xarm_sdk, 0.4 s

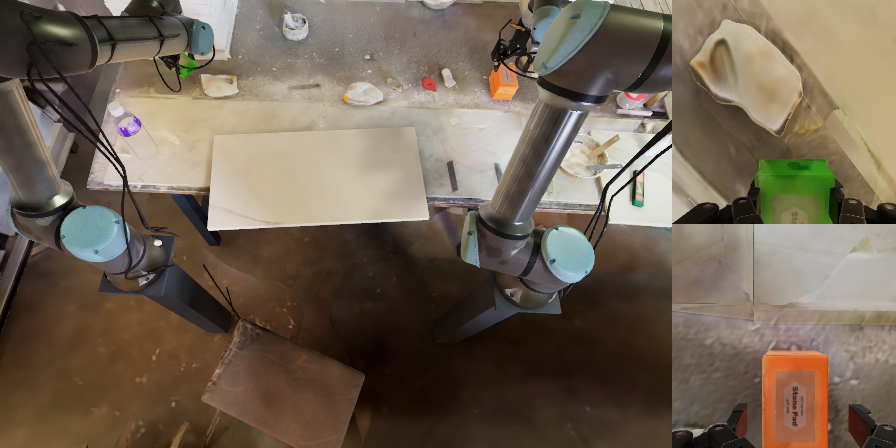R 648 -521 72, 0 0 -100, 0 100 0, 83. L 622 478 70, 10 14 -99, -79 61 0, 54. Camera -311 -25 1015, 41 1 -91, 4 -100 1
right.set_servo_cartesian([648.2, -520.9, 71.8, 179.9, -0.1, 180.0])
right.set_gripper_position(809)
left.set_servo_cartesian([621.8, 477.6, 69.7, 179.8, 9.9, -127.7])
left.set_gripper_position(523)

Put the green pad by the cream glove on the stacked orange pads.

right.set_servo_cartesian([648.4, -520.8, 71.8, 179.9, -0.1, 180.0])
right.set_gripper_position(813)
left.set_servo_cartesian([603.3, 477.2, 95.2, 180.0, 10.0, -127.7])
left.set_gripper_position(129)
